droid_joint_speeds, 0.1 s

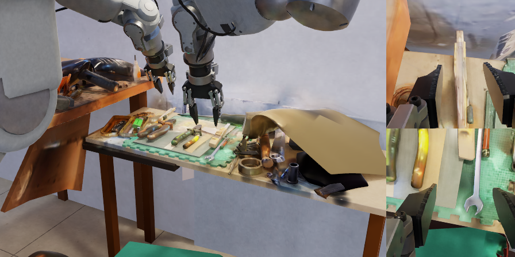R joints -9 47 -49 100 121 -34 64, 483 -126 93, 28 3 -96, 15 -99 1, 50. L joints -10 -71 73 -59 -127 13 -47, 703 125 79, 50 8 -86, 16 -99 0, 33. Camera -412 -573 474, 82 44 -37, 48 -88 0

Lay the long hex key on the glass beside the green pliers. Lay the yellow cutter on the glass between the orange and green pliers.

[0.28, -0.33, -0.33, 0.06, 0.01, 0.00, -0.37, 0.50, 0.00, 0.00, 0.00, 0.00, 0.00, 0.00, 0.00, 0.68]
